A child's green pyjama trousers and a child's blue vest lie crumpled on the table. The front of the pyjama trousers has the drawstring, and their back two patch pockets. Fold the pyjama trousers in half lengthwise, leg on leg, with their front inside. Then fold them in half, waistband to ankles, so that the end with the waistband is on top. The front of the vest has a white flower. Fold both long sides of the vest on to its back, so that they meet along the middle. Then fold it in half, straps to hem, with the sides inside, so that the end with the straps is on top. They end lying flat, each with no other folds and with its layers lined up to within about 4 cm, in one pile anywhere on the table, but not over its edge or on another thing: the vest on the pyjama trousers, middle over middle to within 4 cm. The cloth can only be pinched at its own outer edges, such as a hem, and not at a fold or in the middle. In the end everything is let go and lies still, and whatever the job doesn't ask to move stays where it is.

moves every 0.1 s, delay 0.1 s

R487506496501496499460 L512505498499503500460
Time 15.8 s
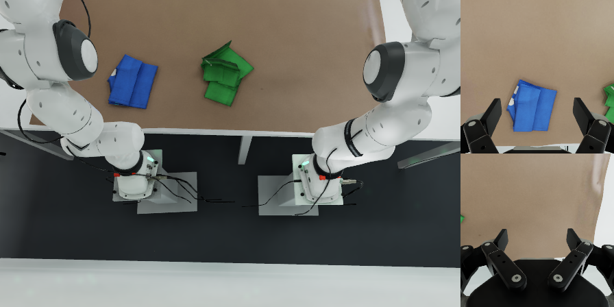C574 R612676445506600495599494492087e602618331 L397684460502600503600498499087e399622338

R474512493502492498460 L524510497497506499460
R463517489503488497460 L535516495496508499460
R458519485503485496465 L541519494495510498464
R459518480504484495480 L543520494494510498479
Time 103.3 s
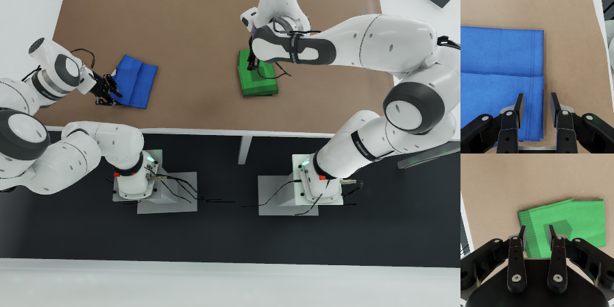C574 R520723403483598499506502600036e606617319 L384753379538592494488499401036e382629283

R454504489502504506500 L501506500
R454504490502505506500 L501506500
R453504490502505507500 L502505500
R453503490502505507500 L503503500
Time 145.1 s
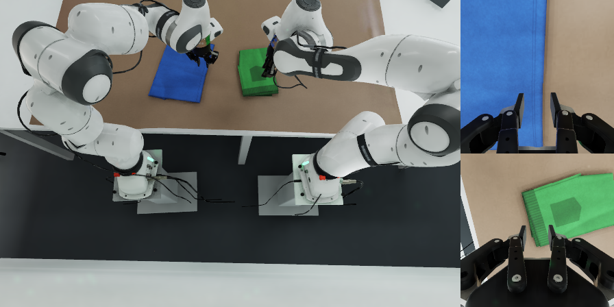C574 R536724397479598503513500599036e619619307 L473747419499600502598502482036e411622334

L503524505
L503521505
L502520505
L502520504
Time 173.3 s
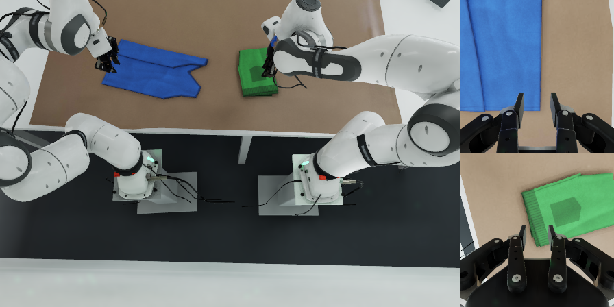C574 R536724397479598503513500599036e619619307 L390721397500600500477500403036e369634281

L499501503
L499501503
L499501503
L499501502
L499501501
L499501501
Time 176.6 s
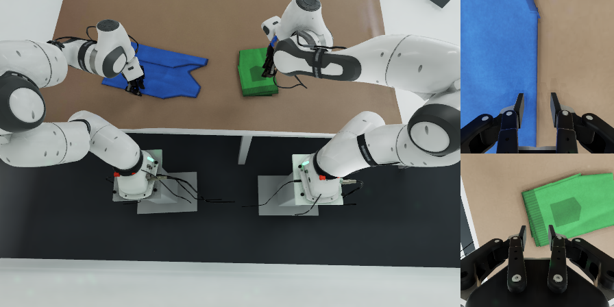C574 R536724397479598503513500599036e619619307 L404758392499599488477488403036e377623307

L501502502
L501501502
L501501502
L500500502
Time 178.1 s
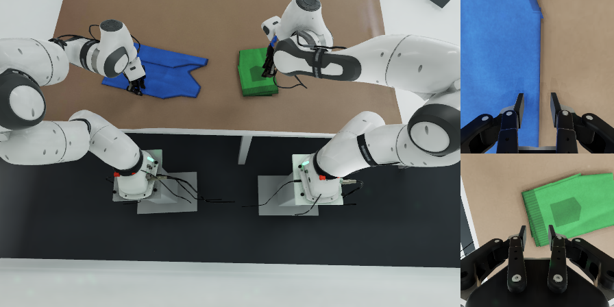C574 R536724397479598503513500599036e619619307 L404758393497599489477488403036e377623308

L500501499499500500463
L500500500499500500464
L500500500500500500478
L500500500500500500488
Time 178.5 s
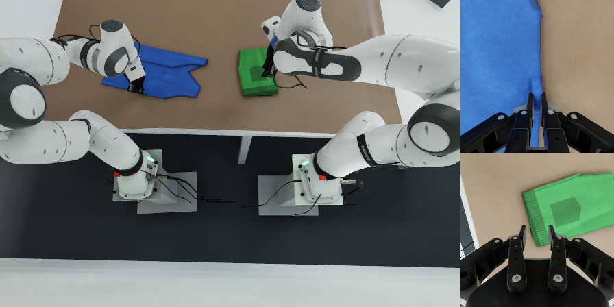C574 R536724397479598503513500599036e619619307 L404759393496599488477488403011e377623309

L500500499500500500488
L500500499500500500488
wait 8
L501484501493500501490
L501469502485500503490
L504454510480500504490
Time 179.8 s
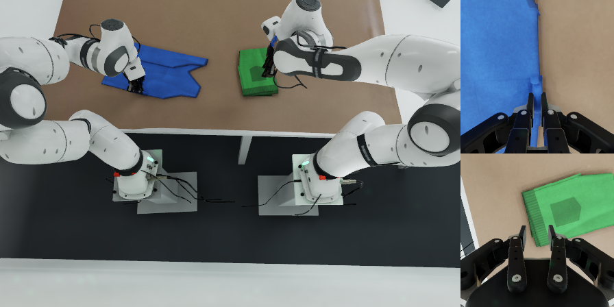C574 R536724397479598503513500599036e619619307 L403757392495599484478484404011e378623310

L508447518478501504490
L511450529477501504490
L512455536477502505490
L512468542477502505490
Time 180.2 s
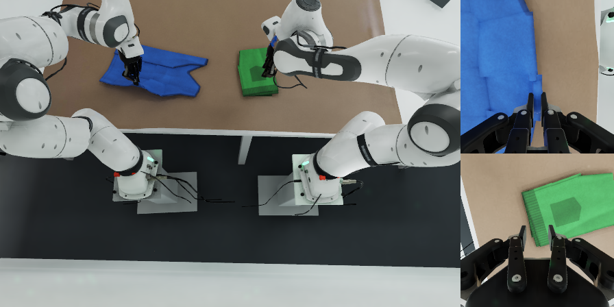C574 R536724397479598503513500599036e619619307 L404741394492593464480463409011e381622317

L512478546478502505490
L512491549480501505490
L511500551481501504490
L511508550482501503490
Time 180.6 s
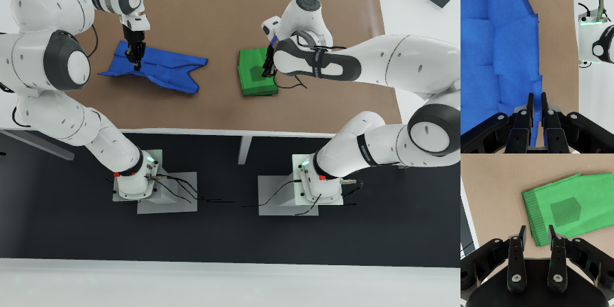C574 R536724397479598503513500599036e619619307 L408732405486583446481445419011e399622336

L510513549483500503490
L508521546485500502490
L506527544487500501490
L505533538489499499490
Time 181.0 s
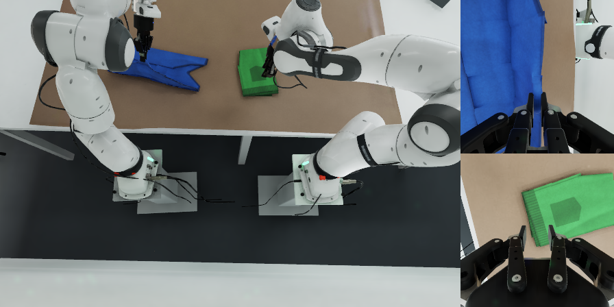C574 R536724397479598503513500599036e619619307 L411736417481573434485432428011e417632356

L505537533491499498490
L504540526494499497490
L504541520496499497490
L503529514498499496490
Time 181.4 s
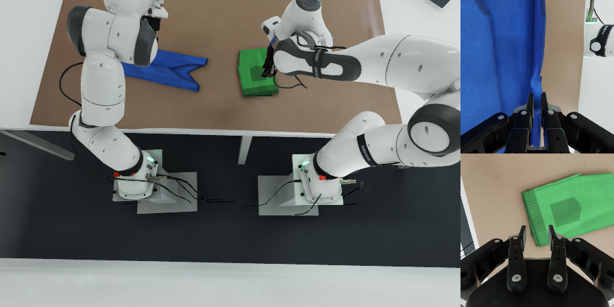C574 R536724397479598503513500599036e619619307 L412745424479567429486426434011e425644369

L502516510499499496490e495512514
L502507509500499495525
L501501507501499495525
L500500506501498495525
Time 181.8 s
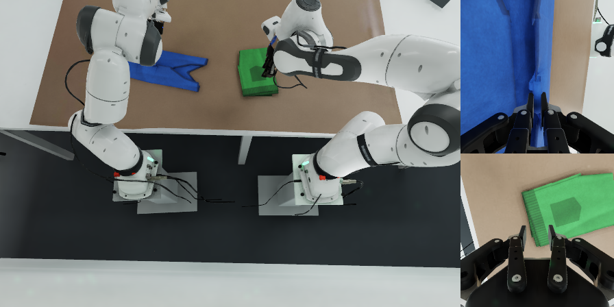C574 R536724397479598503513500599036e619619307 L413753426479565427487424436015e426649374

L500500505501499496517
L501500503501499496505
L502500502501499497500
L502500500
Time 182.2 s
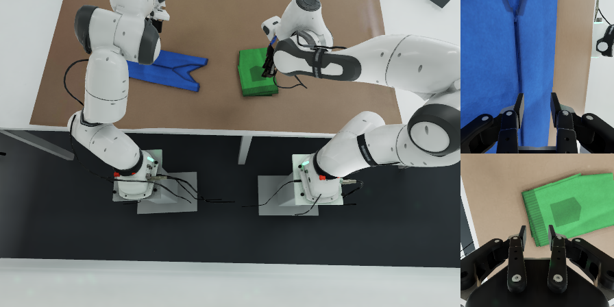C574 R536724397479598503513500599036e619619307 L412753428481566427486425436036e425649374

L502500499
L502500499
hold
hold
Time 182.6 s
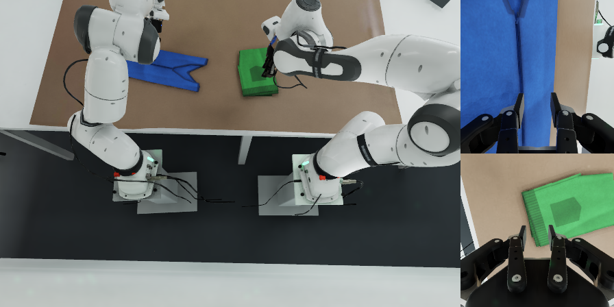C574 R536724397479598503513500599036e619619307 L413753428482566427485425435036e425649375

hold
L502492506
L503485514
L506474527
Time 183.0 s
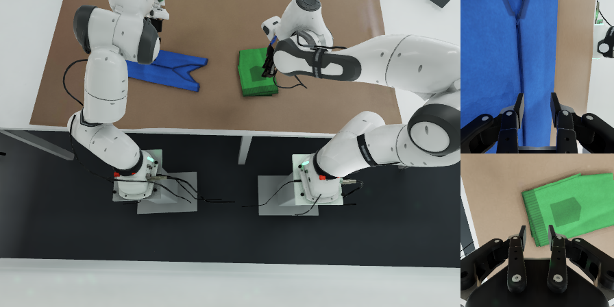C574 R536724397479598503513500599036e619619307 L413752429482567428484426435036e424649374

L508465536
L514460530501494500500
L519461522503489500500
L523474504505482500500
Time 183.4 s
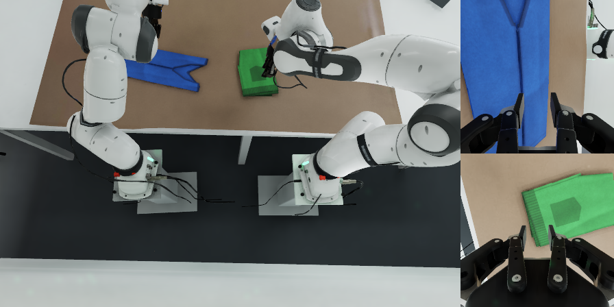C574 R536724397479598503513500599036e619619307 L417741436486570430484429432036e423649375

L525483490507478500500
L525489478508475500500
L525493469510474500500
L526495462511473500500e476448442
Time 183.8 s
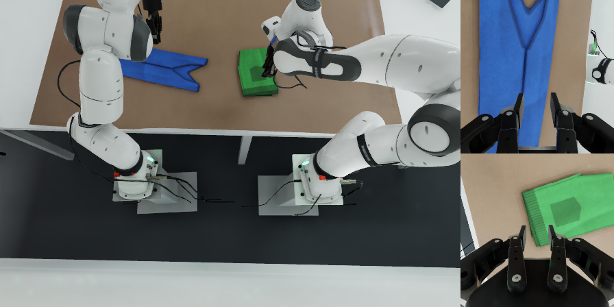C574 R536724397479598503513500599036e619619307 L424735438502576435497435424036e420644371

L527496458511473500500e471448436
L528496456511473500500
L529496456511474500500
L530496457511474501500
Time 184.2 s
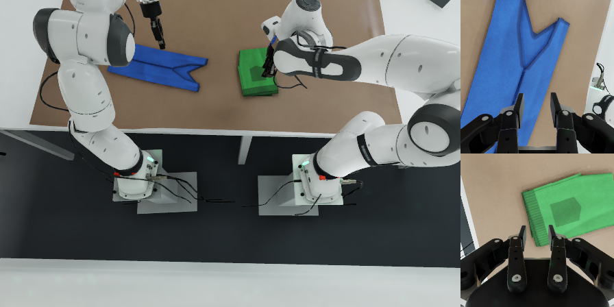C574 R536724397479598503513500599036e619619307 L432734431517584448518445418036e413631356

L530496457511474501500
L530496458511474502500
L528496458511474503500
L526496459511475504500
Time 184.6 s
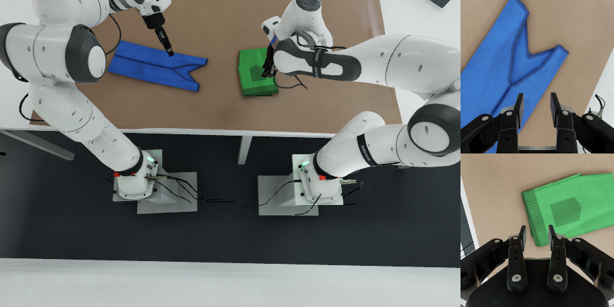C574 R536724397479598503513500599036e619619307 L441732422528589465540456420036e402623338

L523496460512476505500
L522496461512476506500
L522496462511476507500
L521497463511476508500
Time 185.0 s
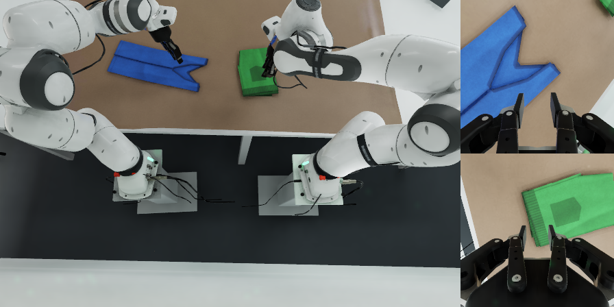C574 R536724397479598503513500599036e619619307 L450731413531594484562467429036e390620321

L519497465511476509500
L517497468511475509500
L515497469511475510500
L513497472509477510500
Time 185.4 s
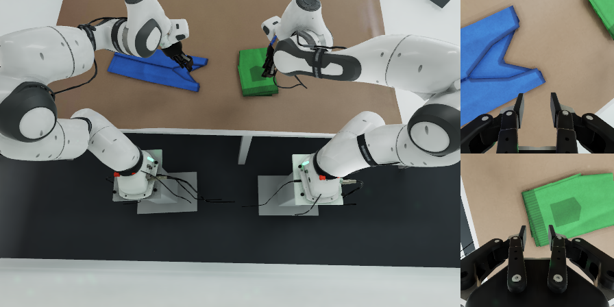C574 R536724397479598503513500599036e619619307 L459730403525597501580479444036e385621308

L510498476508479510500
L507498482507483508500
L501499490505488506500
L499499493504490505500
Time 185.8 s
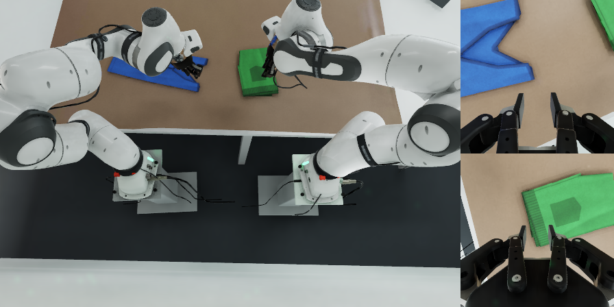C574 R536724397479598503513500599036e619619307 L465729395516598512591490460036e386622299

L498499495504491505500
L499499494504492506500
L500498494504492506500
L500498494503493505500
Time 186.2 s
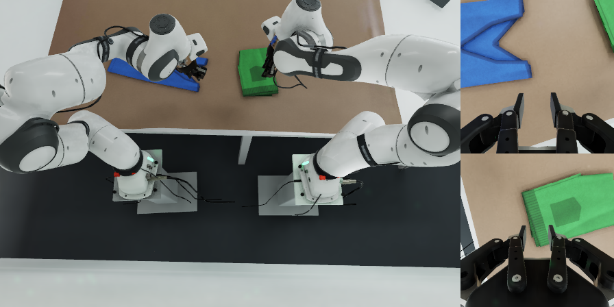C574 R536724397479598503513500599036e619619307 L467729392512598516595494468036e388623297

L499497494503493505500
L498496495503493505500
L496496496502494505500
L495496498502496504500
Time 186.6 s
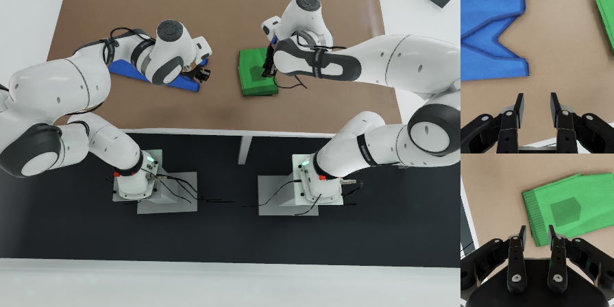C574 R536724397479598503513500599036e619619307 L469729390509598518596496474036e389623296

L493495500501498504500
L493495501501498504500
L493495501501499504500
L493495501501499503500
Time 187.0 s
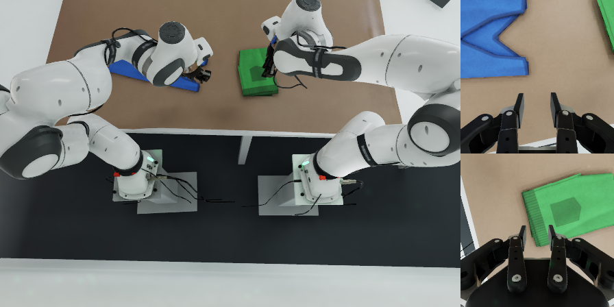C574 R536724397479598503513500599036e619619307 L469729390507598519597498476036e390623295

L495495501
L497496501
L499498500
hold
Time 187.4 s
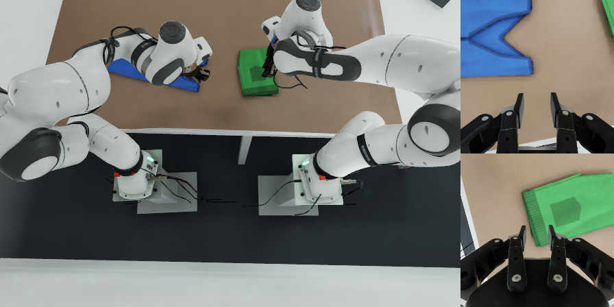C574 R536724397479598503513500599036e619619307 L468728390505598520597500476036e389623294

hold
hold
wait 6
R489503506500492499512 L501504501501499500512
R477507513500485498512 L500507503501499500512
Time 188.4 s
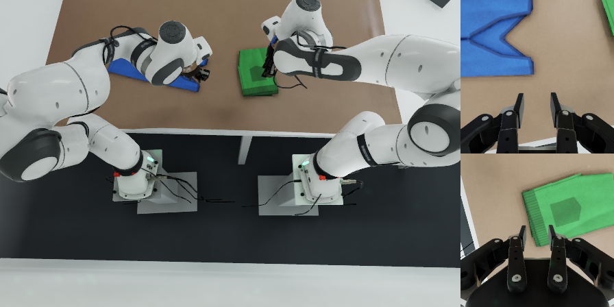C574 R536724397479598503512500599036e618619308 L468728390505598520597500476037e389624294

R466510519499478497511 L500509504502499500511
R458515523498475495500 L499512506503499499500
R455518527498474495500 L499514507504498499500
R455520529499474495500 L498516507504498499500
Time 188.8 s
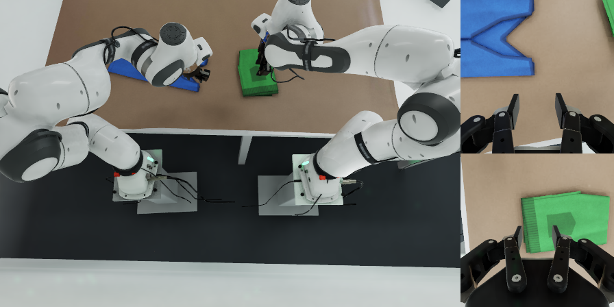C574 R529725401481598500492499600048e611617314 L468728390504597522597501477048e389624293

R456519530500474495500 L499517507503498499500
R458518529500474495500 L499517507503498499500
R458516528500474495500 L500517507503499499500
R459515528501474495500 L500517508503499499500
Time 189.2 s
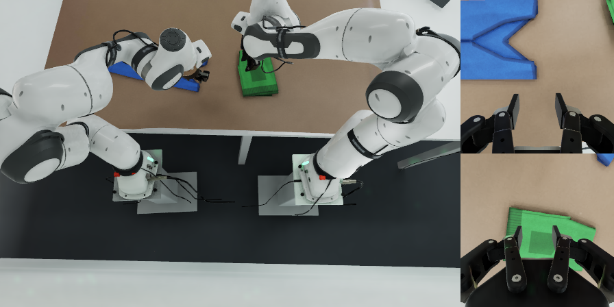C574 R517730408486599496465499594048e597618327 L467731392504597525598501479048e390624293

R458514528501474496500 L501517507503499498500
R458514528501474496500 L500517507503498498500
R458515527502474496500 L500517507503498498500
R457515527502474496500 L500517507503498499500
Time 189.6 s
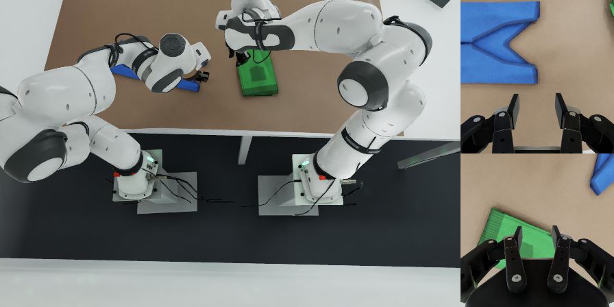C574 R507733414490599494444500583048e586621334 L466733393505596528598501481048e392623293

R457515527503474496500 L500517507503499499500
R457515527503473496500 L501517507503499499500
R458514528503473497500 L501517507503499499500
R459514529504473496500 L500517507503498498500
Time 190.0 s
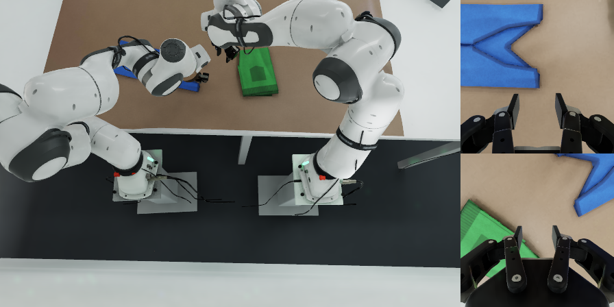C574 R494737422495600494422500563048e573628343 L466736394504595532598501482048e394623294

R460515531505474496500 L500517507503498498500
R461515532505474496500 L500518506503498498500
R464520532505475496500 L501523507
R469523531505477496500 L501526507
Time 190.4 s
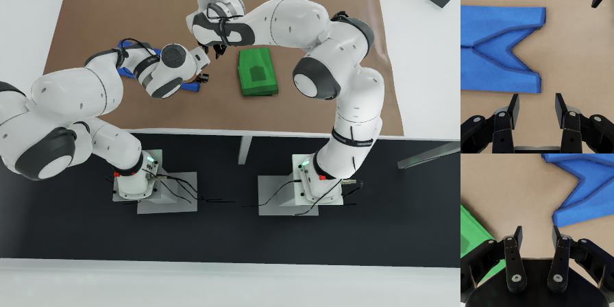C574 R481741427497600495408499540048e564635349 L465739396504593535599501485048e397623295

R478520525505484497500 L502524506
R487522519504490497500 L503527506500500499500
R494521514504494497500 L504528506
R498520511504495497500 L504528505
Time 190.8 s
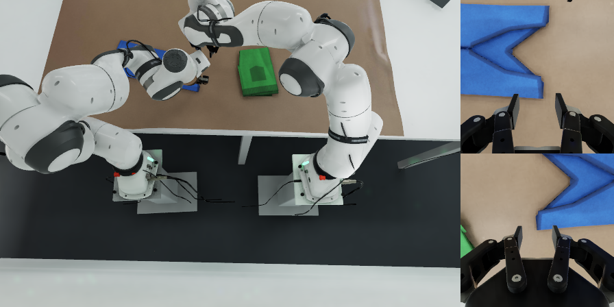C574 R475747432498600496403499526048e557643354 L465744398504593537599502485048e401622298

R498518510504496498500 L504527504
R497514510504497499500 L503522503498500497500
R497512510505497499500 L504519502498500497500
R497511509505498499500 L504517502
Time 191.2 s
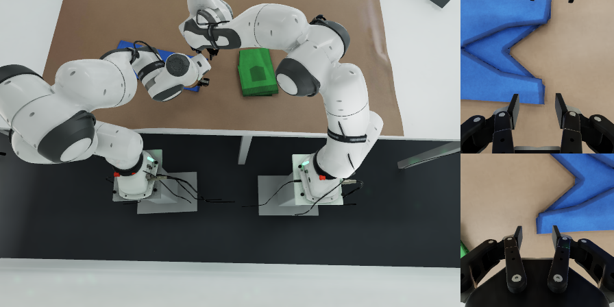C574 R475752433499600495403501524048e556645355 L465750399503593537599503485048e406621303

R497511509505498499500 L504516502
R498511508505498499500 L504516502
R498512508504498499500 L505516502
R499510508504498499500 L505514501
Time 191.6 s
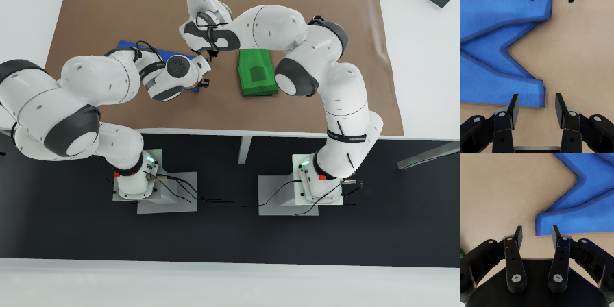C574 R475755433499600496403500524048e555646356 L465753399503593537599503485048e408621306

R499507508504498499500 L505511501
R499505508505498499500 L506508501
R498503508505498499500 L506506501
R498502508505498499500 L506505501
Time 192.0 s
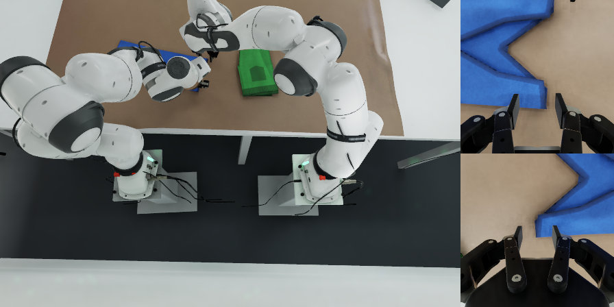C574 R475756433500600496403501524048e555647357 L464755399503593537599503485048e410621308

R499502507504498499500 L506505501
R499503505503498499500 L505505500
R499503504 L504504500
R499502502 L503502500
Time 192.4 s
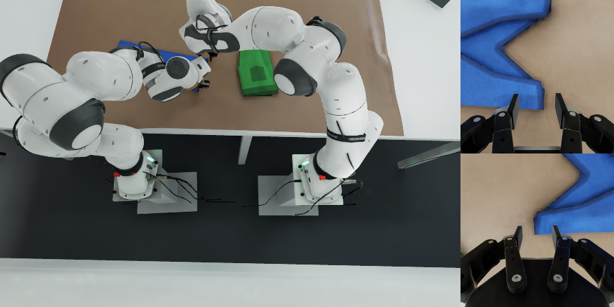C574 R474757434500600499402501522048e555647357 L465756399505593537599501485048e410621309

L502500501
L501499501
L500498501
hold
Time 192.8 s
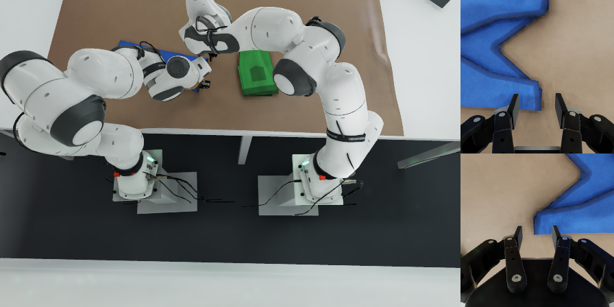C574 R474757435501600499402501521048e554647357 L466756399506593536599500485048e410621311

hold
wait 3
R501499500 L499498500
L499498500
R501499500500500500460 L499498500501500501460
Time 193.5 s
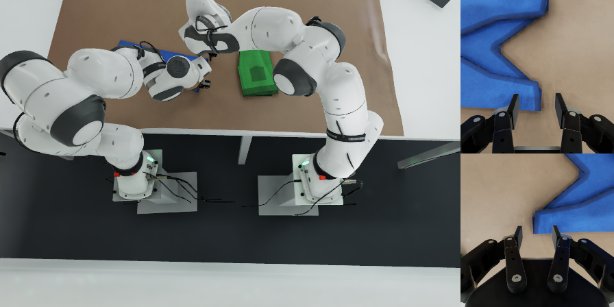C574 R474757435500600500402500522048e554647357 L466756400506593536599500485048e410621311

R501499500500500500460 L499498500501500501460
R501499499500500500460 L498498500501500501460
R501499499500500500468 L498498500501500501467
R501499499500500500483 L498498501501500501482
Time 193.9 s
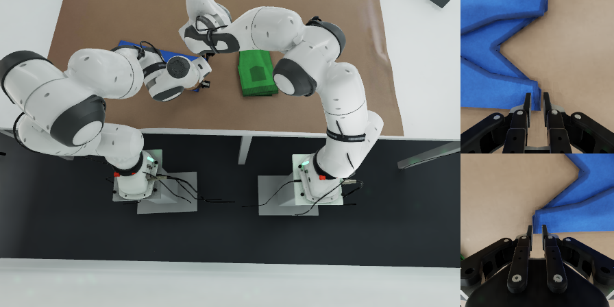C574 R474757435500600500402500522012e555647357 L467756399506593536599500485013e410621311

R501499499500500500493 L498498500501500501492
L498498501
L497498501
L497497501
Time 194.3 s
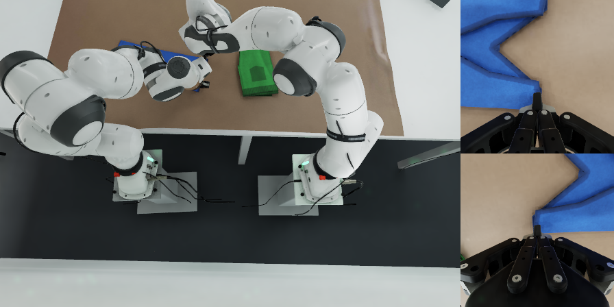C574 R474757435500600500402500522000e555647357 L467756399505593536599500485000e410621311

L498498501
L499498500
hold
hold
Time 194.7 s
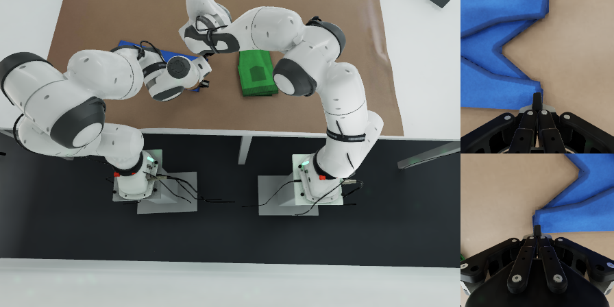C574 R474757435500600500402500522000e555647357 L466756400505593537599501485000e410621310

hold
hold
hold
hold
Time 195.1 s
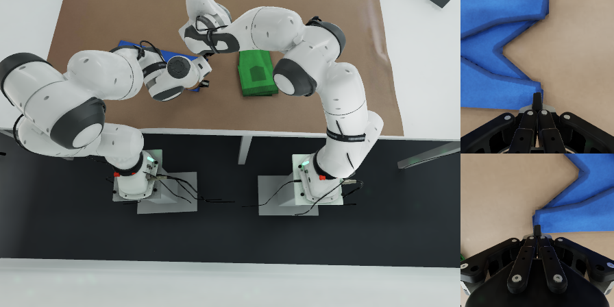C574 R474757435500600500402500522000e555647357 L466755400505593537599501485000e410621310

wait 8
R500499500500500500539 L501499500500500499539
R500498500500500500539 L501497500500500499539
R500494500500500500539 L501494500500500499539
R500491500500500500526 L501490500500500499527
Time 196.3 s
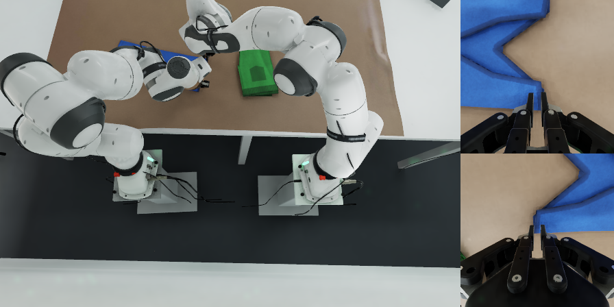C574 R474757435500600500402500522013e555647357 L466756400505593537599501485012e410621310

R499494498500500500514 L500492502500499499515
R499498495 L499495504
R500503495 L499500504
R500508496 L498505503
